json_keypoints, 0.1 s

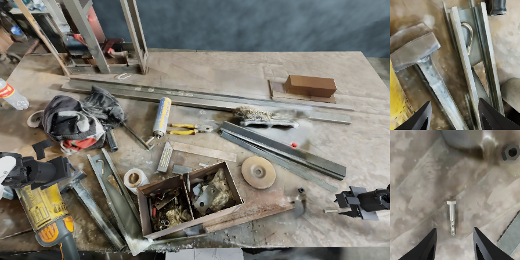R 290 -467 63, 1 28 -96, 100 -1 0, 38. L 377 495 169, 27 -6 -96, 35 -92 16, 50. Base. Head 0 58. Camera 160 61 807, 53 0 -85, 0 -100 0
{"right": {"points": [288.8, -500.2, 178.4, 260.6, -466.7, 63.0, 318.7, -467.5, 63.2]}, "left": {"points": [344.2, 502.2, 284.8, 388.9, 463.1, 174.9, 364.2, 527.3, 164.0]}, "base": [0.0, 0.0, 0.000], "head": [0.000, 1.017]}

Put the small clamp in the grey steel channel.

{"right": {"points": [289.8, -498.8, 172.4, 261.8, -465.1, 56.9, 320.2, -466.0, 57.3]}, "left": {"points": [347.4, 506.6, 295.8, 393.7, 467.9, 186.3, 369.2, 532.7, 175.5]}, "head": [0.000, 1.019]}
